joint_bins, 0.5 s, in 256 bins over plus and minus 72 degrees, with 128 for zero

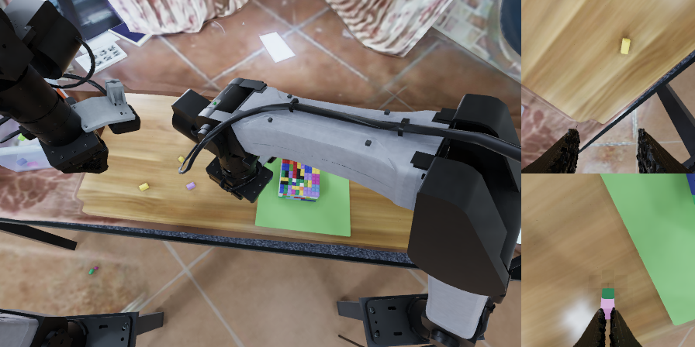R joints 52 123 97 -65 0 89, 250 10 39, -1 -1 -100, -62 -79 1, 6. L joints -12 94 80 -77 0 44, 280 254 135, -1 1 -100, -84 -55 1, 39. Camera 55 -2 550, 41 -5 -91, -6 -100 3

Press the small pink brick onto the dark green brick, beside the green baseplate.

127 129 127 130 128 127 0 128 128 128 128 128 128 108
